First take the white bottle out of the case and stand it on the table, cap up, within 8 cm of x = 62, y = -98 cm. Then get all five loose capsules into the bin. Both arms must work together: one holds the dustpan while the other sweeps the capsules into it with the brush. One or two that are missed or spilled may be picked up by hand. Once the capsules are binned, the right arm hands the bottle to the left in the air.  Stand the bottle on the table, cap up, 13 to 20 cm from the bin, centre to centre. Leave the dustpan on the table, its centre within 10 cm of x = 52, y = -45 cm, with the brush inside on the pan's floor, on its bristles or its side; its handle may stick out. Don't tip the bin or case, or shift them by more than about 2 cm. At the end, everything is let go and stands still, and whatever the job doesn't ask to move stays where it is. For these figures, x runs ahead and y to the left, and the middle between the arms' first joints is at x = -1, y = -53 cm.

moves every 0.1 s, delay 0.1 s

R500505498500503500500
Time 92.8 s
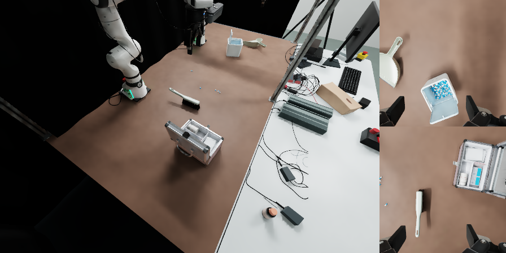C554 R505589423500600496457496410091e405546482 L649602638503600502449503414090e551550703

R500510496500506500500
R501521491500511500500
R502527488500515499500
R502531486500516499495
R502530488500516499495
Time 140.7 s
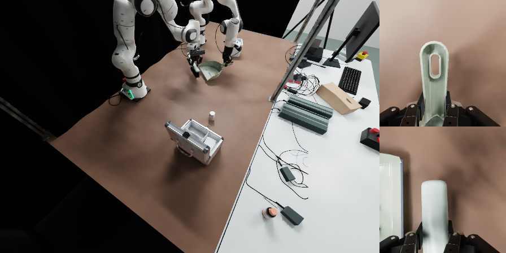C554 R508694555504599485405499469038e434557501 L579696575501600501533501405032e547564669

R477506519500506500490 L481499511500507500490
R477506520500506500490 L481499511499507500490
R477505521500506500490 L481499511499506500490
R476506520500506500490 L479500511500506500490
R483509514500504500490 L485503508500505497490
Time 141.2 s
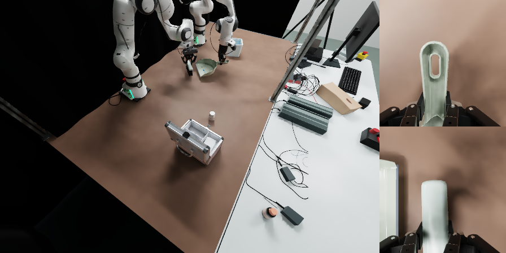C554 R495697566503599485402500479038e432557505 L568696581500600501521501402032e544560673

R491511511500503500490 L491506504500503495490
R500515505 L498509502501501494490
R505517502 L500509499501500494490
R515511503 L502506497500500496490
R523506505 L501503497
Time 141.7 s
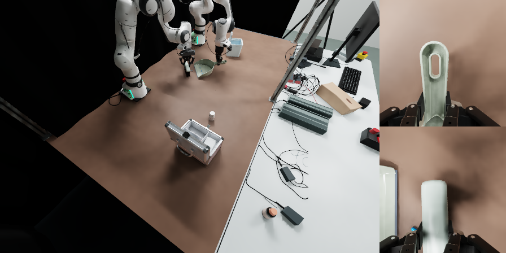C554 R494704568502599485402499482038e436560507 L565700582508600502518501402032e541560673

R529501506 L502500499
R529502505
R528501505
R527500505
R524498505
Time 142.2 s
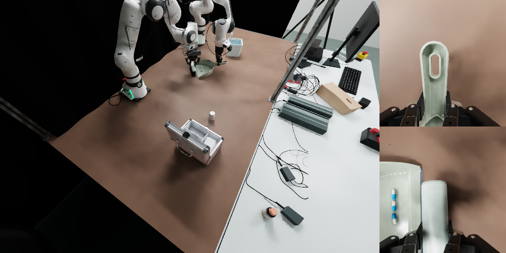C554 R507704571502599485402500482038e443565508 L566700583508600502518501402032e541560672

R523497504
R522498504
R524499505
R522497505
R519493504
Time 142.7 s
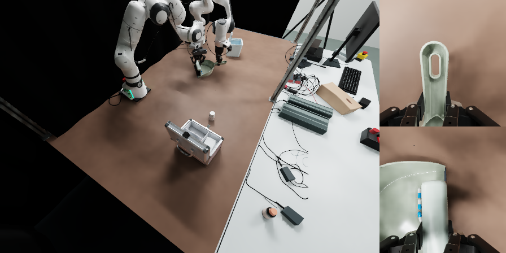C554 R520702573503599485402500482038e446568509 L566700582508600502518501402032e541560672

R500484502
R484477501
R471477500
R471480499
R472486499
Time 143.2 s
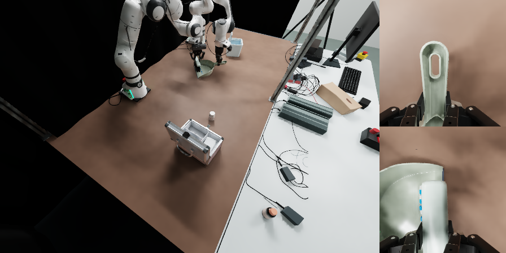C554 R514693574503599485402500482038e442564509 L566700582508600502518501402032e541560672

R475487500
R484490500
R487492500
R488494500
R486493500
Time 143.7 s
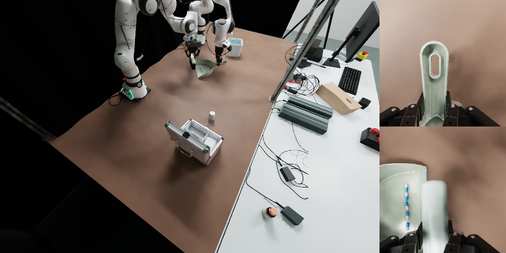C554 R503687574502599485402499482038e433558507 L566700582508600502518501402032e541560672

R489492501
R493496500
R495497500
R494496500
R494495500
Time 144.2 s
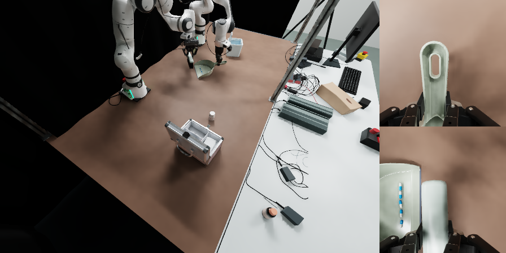C554 R499684574502599485402500482038e429555507 L566700582509600502518501402032e541560672

R493496500
R494497500
R497498500
hold
hold
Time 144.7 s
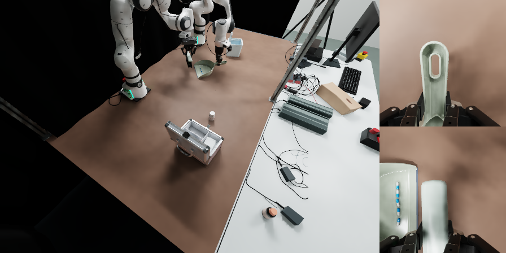C554 R497683574503599485402500482038e426554507 L566700582509600502518501402032e541560672

hold
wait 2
L501496500500500502490
L503493500499500505490
L507483501498500511490
L509476503497501514490
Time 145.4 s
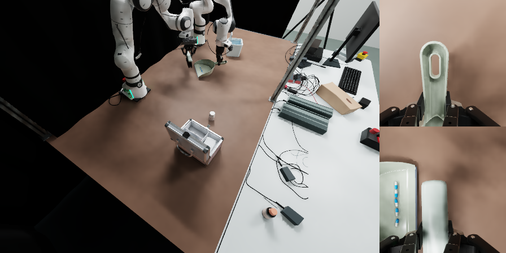C554 R497683574502599485402500482038e426554507 L567698582504600501519501402032e543560673

L515475502499506512490
L518480500501510508490
L523486497503512504490
L527488496503514502490
L529488497504515501490
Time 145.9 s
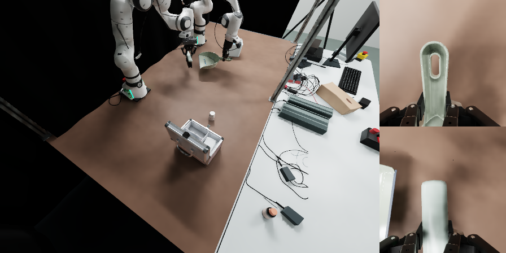C554 R497683574502599485402500482038e427554507 L579687583489599504500504400032e549560676

L528488498504515500490
L529488498504516500490
L529488498504516500490
L529488497504515500490
L529488497504515500490
